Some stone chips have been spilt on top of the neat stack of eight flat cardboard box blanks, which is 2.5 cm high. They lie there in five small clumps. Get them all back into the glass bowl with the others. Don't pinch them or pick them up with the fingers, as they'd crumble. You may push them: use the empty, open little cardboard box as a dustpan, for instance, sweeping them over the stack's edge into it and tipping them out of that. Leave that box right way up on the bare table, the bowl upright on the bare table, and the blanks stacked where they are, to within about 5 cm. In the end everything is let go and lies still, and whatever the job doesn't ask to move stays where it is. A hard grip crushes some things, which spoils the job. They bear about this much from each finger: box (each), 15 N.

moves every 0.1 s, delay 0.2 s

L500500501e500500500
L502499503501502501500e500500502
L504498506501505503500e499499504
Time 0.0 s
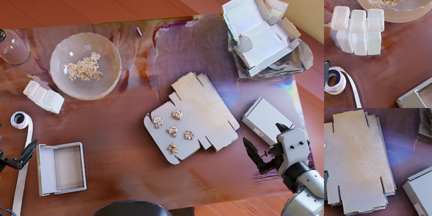C577 R568667273468559574592503538082e573663210 L431670271531560574592500462082e427669210

L507497510502508506500e499498507
L509496513503510508500e498497509
L512495515504512510500e498497511
L514495518505515511500e498496513
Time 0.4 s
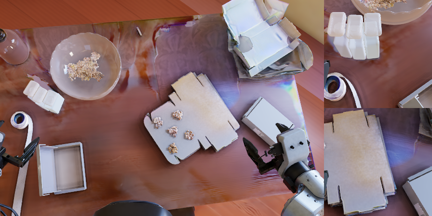C577 R568667273468559574592503538082e573663210 L432670272533560573591502458082e426668212

L516494520506517513500e498495515
L517494521506518515500e497493516
L520493522507520517500e497492517
L522493522508521518500e497491518
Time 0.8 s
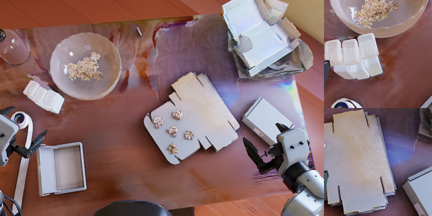C577 R568667273468559574592503538082e573663210 L438668279539561569579516441082e426667217

L524493522509522519500e498490518
L525494521510523520500e498488518
L526494520510524521500e498487518
L528496518510526522500e498485518
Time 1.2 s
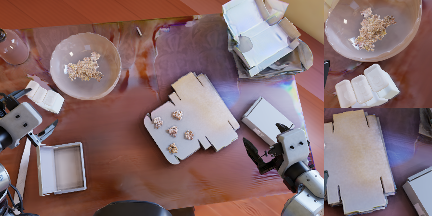C577 R568667273468559574592503538082e573663210 L445666287543563564556536426082e425664223

L527497516511526523500e499484518
L526499513511526523500e499483516
L524501511511526523500e499482515
L522503508510527523500e499481514
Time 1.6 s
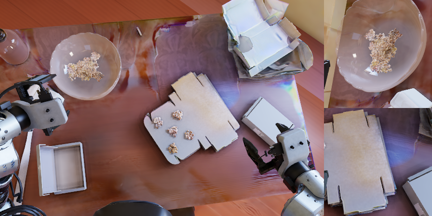C577 R568667273468559574592503538082e573663210 L455665293545568558520555419082e424659229

L518505506509527523500e499480513
L515507502508526523500e499479511
L510510500507526523500e499479509
L506512497505525521500e499480507
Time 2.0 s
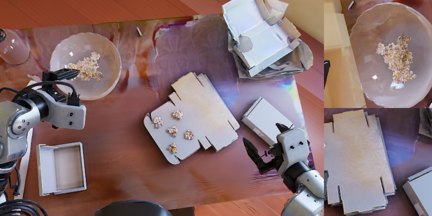C577 R568667273468559574592503538082e573663210 L462666296543575551478563426082e424652234

L500513495504524520500e500480505
L495513493502523520500e499480503
L490512491501522519500e499480502
L485513489500521517500e499481500
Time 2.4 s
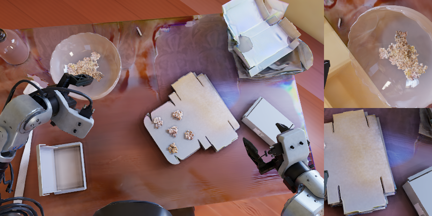C577 R568667273468559574592503538082e573663210 L464670294537583542442556441082e423645236

L481514486498519516500e498483497
L478512484497518515500e499484497
L476510482496516513500e499485496
L474509480494515512500e498486495
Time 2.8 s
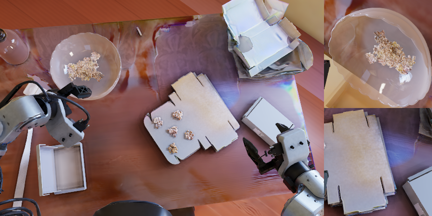C577 R568667273468559574592503538082e573663210 L459675290528590533419540458082e423638236

L474507480494513510500e499487495
L474506479493512508500e499488494
L473506477493510507500e498490493
L475504476492509506500e498491493
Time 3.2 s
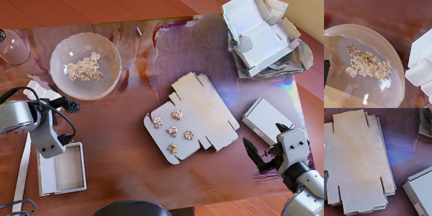C577 R568667273468559574592503538082e573663210 L451678284520595523409527469082e422634235

L477502477493508504500e498493493
L480501479493507503500e499494494
L482500480494506502500e499495494
L485499482495505502500e499495494
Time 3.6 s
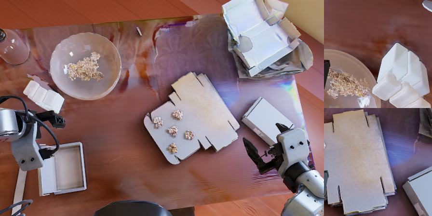C577 R568667273468559574592503538082e573663210 L442680276514598512404516478082e422631232

L487499485496504501500e499496495
L491498488497503500500e499497496
L493498491497502500500e500498497
L496498496e500498498
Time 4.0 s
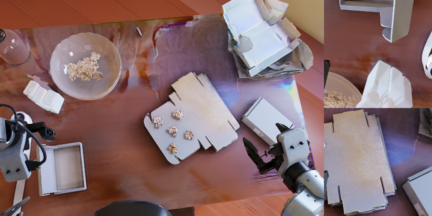C577 R568667273468559574592503538082e573663210 L436681268512599503402512483082e421629230

L499497500e500499500
L501497502
L501497503
L501497503
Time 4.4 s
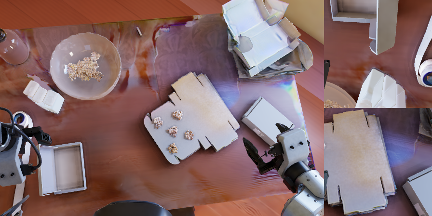C577 R568667273468559574592503538082e573663210 L434681265511599499402511484082e421629230

L501497503
L501497503
L502497503
L502498502
L501499501
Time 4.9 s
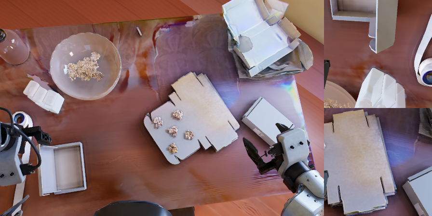C577 R568667273468559574592503538082e573663210 L434681266511599500402511484082e421629230

hold
hold
hold
L502513499496501500485
L505526498492501499485
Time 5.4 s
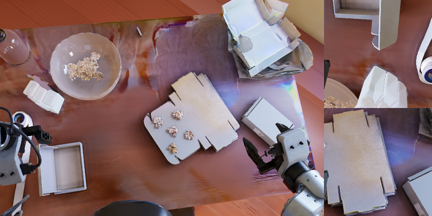C577 R568667273468559574592503538082e573663210 L434680266512599500402512484082e421629230

L504535498489501500476
L502532499490500500483
L500523500493500500491
L499519498496500500492
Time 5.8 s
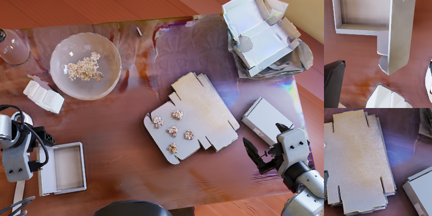C577 R568667273468559574592503538082e573663210 L437689266515598490402513484056e422632234

L500516497498500501492
L500515498
L501510500
L500509499500501501493
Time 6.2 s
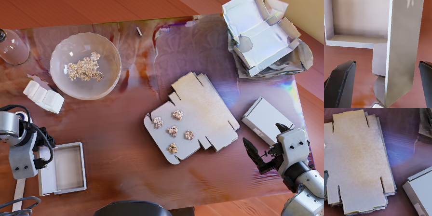C577 R568667273468559574592503538082e573663210 L437696265515598485402513483044e424635238

L500508498500501501493
L500509498
L501508498
L500508498
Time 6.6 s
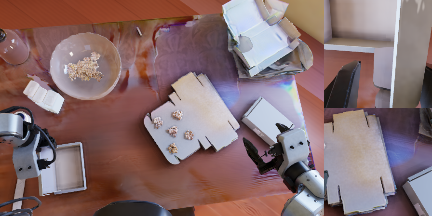C577 R568667273468559574592503538082e573663210 L438698265515598486402513483037e424636238

L500508498
L499506498
L500504499
L499502499
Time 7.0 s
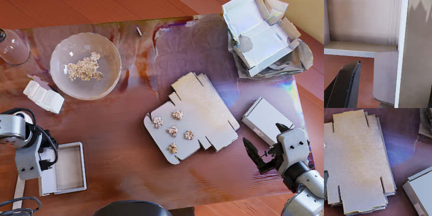C577 R568667273468559574592503538082e573663210 L438701265515598486402512483037e424637238

L499502499
L499502498
L499502498
L499501499
hold
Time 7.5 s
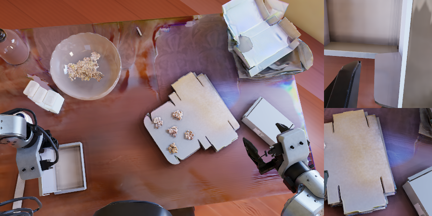C577 R568667273468559574592503538082e573663210 L438701265515598486402512484037e424638238

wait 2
L500500499500500500495
L500500499500500500495
L500500499500500500493
L499500500500500500493
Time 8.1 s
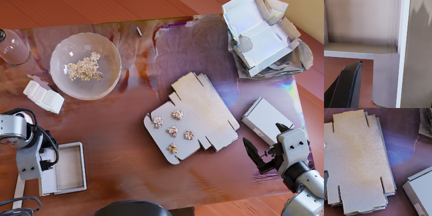C577 R568667273468559574592503538082e573663210 L438701264514598486402512484034e424638238

L499500500500500500493
L499500500500499500493
L500500500500499500493
L500500500500500500493
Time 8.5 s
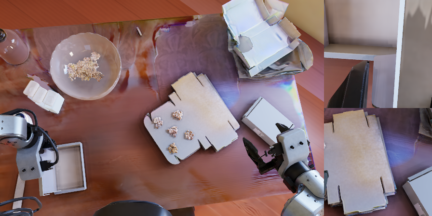C577 R568667273468559574592503538082e573663210 L438701264514598486402512485025e424638238

L500500500500500500493
L500500500500500500493
L500500500500500500495
L499500500500500500506
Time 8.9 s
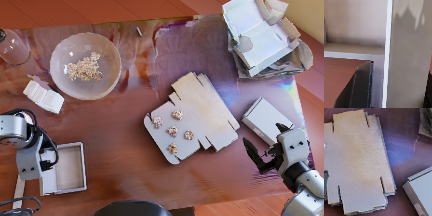C577 R568667273468559574592503538082e573663210 L438702264514598486402512484020e424638238

hold
hold
hold
hold
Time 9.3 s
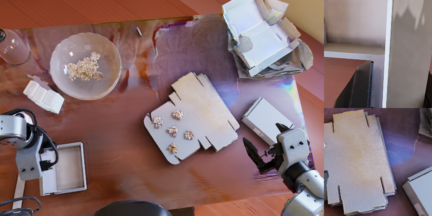C577 R568667273468559574592503538082e573663210 L438702264514598486402512484020e424638238

R489509503500497500487 L506492501501498493500
R477518505501494500487 L512484501502496486500
R471522506501492500478 L524485502502492486500
R473520507502492499485 L537490504502490489500
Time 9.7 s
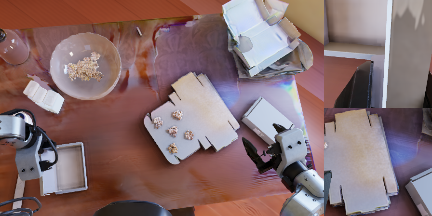C577 R566669273466558573592504540074e572665210 L439700264518597486403516483020e423637237

R479516506501494498492 L541494503501489492500
R479516505501494498485 L542496503501488494500
R479516505501494498486 L543497503501487495500
R479516505502494499492 L542498503501488496500
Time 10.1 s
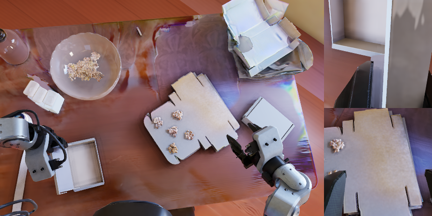C577 R557676275459557571588504547053e567670209 L449697265530595492408527473020e422636235

R478516505502494499485 L542500502500487497500
R478517505501494499486 L543501501500487498500
R479517505501494499492 L543502500499488499500
R477518506501494499485 L540503500499488500500
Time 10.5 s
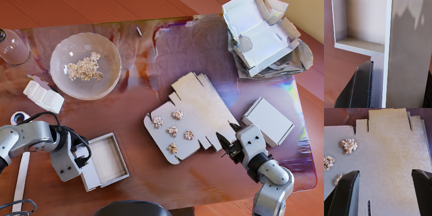C577 R550681277455557569585504553033e564673209 L463697267534594498413531461020e423636235

R476518506501494499486 L537504500499488501500
R478516505501494499492e496503499 L531503500499489501500
R480514505502494499489e497502499 L520503501499493501500
R481512503501494500490 L511502503499497502500
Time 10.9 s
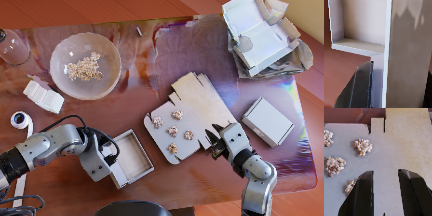C577 R542688278451557566581503558016e561675208 L477699267535594502420531449020e425639240

R482509503501495501500 L506502503
R486507502501496501500 L505502502
R488505503502497500500 L504502502
R491504502 L504501501499500501500
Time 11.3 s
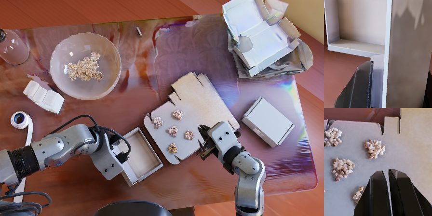C577 R537692279447557563578503563002e560676208 L481700268533594503421529446020e428641244

R492503502501498500500 L504501501
R495501501 L505500502
R496500501 L506500503
R497498501 L507500503
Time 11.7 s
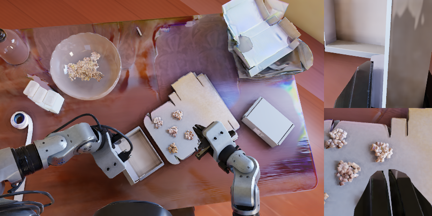C577 R535694280446556563577502564002e559676208 L481701268532595502421528445020e428642245

R497498501 L506499502
R497498501 L504499502
R497498501 L503499501
R498498500 L503499500
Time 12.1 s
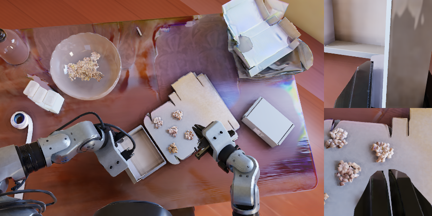C577 R534695280446556562577503564002e559676208 L483701269532595502421528445020e430642247

R499498500 L503499500
L503499500
L502499500
hold
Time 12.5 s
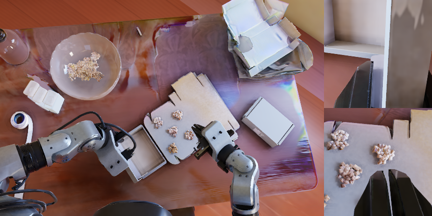C577 R534694280445556562576502565002e558676209 L483701269532595502421527445020e430642247

hold
R498502500501499499500e501499499
R494506499502497498500e505497496
R489513497503495498500e510493493
R483518494503495500500e514490490
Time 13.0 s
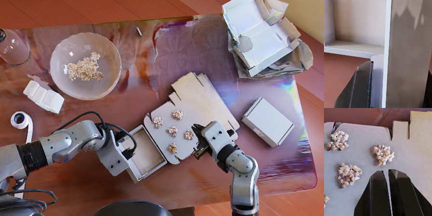C577 R534694280446556563576500565002e559676208 L484701269532595502421528445020e430642247

R481521491503496503500e515487489
R482521488503499506500e515486489
R488520487501503507500e514486490
R494516488500506507500e511488492
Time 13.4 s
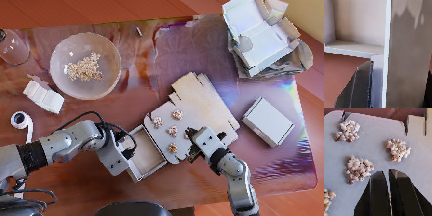C577 R530701278444554563573496569002e563673205 L484701269532595502421528445020e430642247

R497511492499505506500e507492495
R499506496499503504500e503496497
R501503499
R502502499
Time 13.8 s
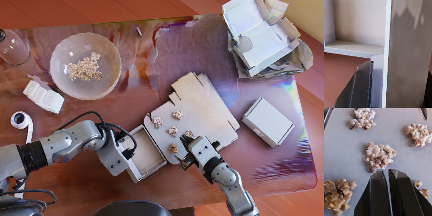C577 R527706274443550565576500566002e567669202 L484701269532595502421528445020e430642247

R502501499
R502502499
R502501499
hold
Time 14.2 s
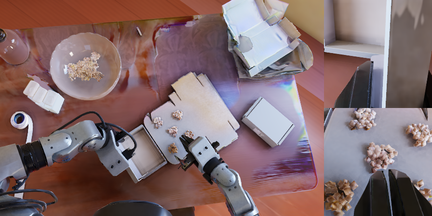C577 R527706274443550566576501565002e567669202 L484701269532595502421528445020e430642247

hold
hold
hold
R500502499500501500500
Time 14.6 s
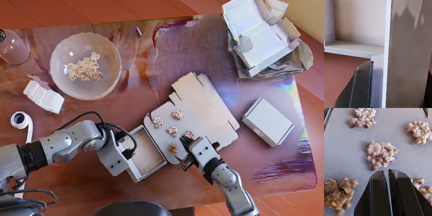C577 R527706274443550565576501565002e567669202 L484701269532595502421528445020e430642247

R499504498500502500500
R498505497500503500500 L501500500
R498504497
R498504497500502499500 L501500501
R497504497
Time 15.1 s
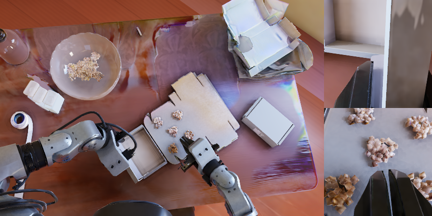C577 R528707273445550567578502563002e567669201 L484701269532595502421528445020e430642247

R496505497500501500500 L501500501
R496506497
R498507498
R499506499
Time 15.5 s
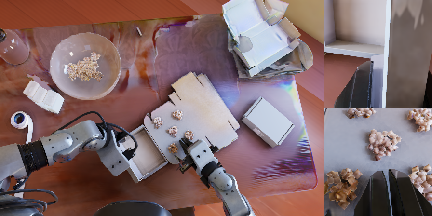C577 R527709272447551568579502561002e566669200 L484701269532595502421528445020e430642247

R498505499
R497506499
R498506499
R498509498
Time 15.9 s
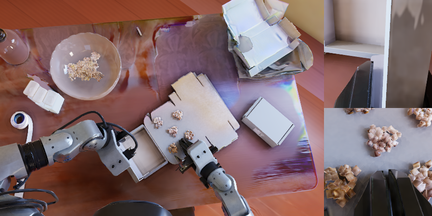C577 R527710272447550569580502560002e565670200 L484701270532595502421528445020e431643247

R500500500500500500500
R500500500
hold
hold
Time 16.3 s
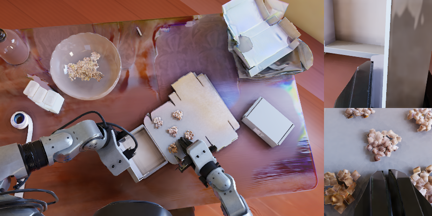C577 R527710273447548569580501560002e565671200 L484701270532595502421528445020e431643247

hold
R496500497499497500500
R492499495499495499500
R484499491499495499500
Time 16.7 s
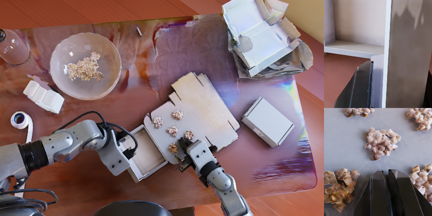C577 R527710273447549569580501560002e565670200 L484701270532595502421528445020e431643247

R476500488499497500500
R473500487
R472500487
R472499486
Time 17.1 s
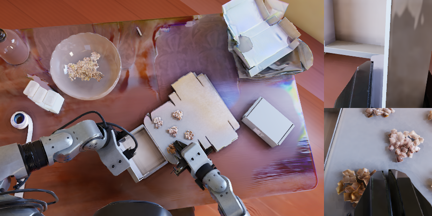C577 R522710270445550567578502563002e564671200 L484701270532595502421528445020e431643247

R471500485
R478495489
R485492492
R504489503501500500500
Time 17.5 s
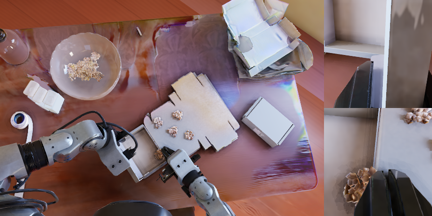C577 R514710266445550567578502563002e562672198 L484701270532595502421528445020e431643247

R520488513
R531488520501502501500
R521491515
R522495516500503502500
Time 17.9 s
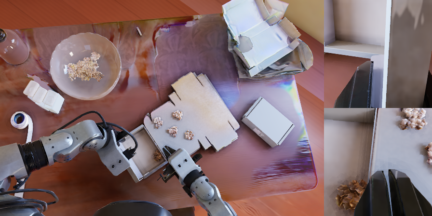C577 R516708267446551567578500563002e562672198 L484701270532595502421527445020e431643247

R526498518500503501500
R534499522501503501500
R524499516
R525499517501503501500
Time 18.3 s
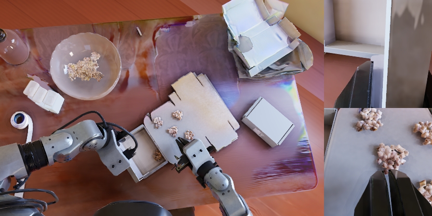C577 R526706273448551568580501560002e565670201 L484701270532595502421528445020e431643247

R528499519
R536499523501503500500
R526499516
R513506508
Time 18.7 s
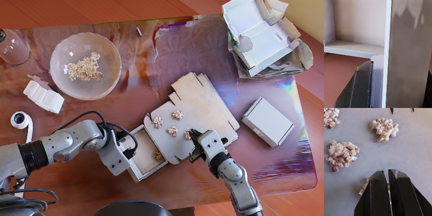C577 R534706279449551569581502558002e567669204 L484701270532595502421528445020e431643247

R502513502
R496511500
R492506498
R482500495
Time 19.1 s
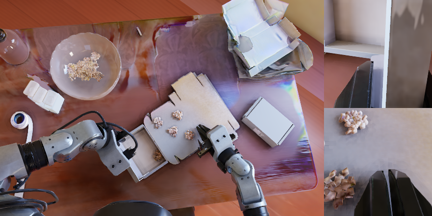C577 R540709282450550571583503556002e567670206 L484701270532595502421528445020e431643247

R472500490
R466500487
R465500487
R465500487
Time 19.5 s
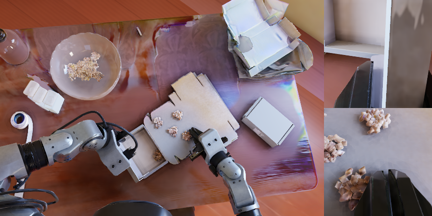C577 R534710280450550571583502556002e565671204 L484701270532595502421528445020e431643247

R465500487
R465500486
R465500485
R464500485
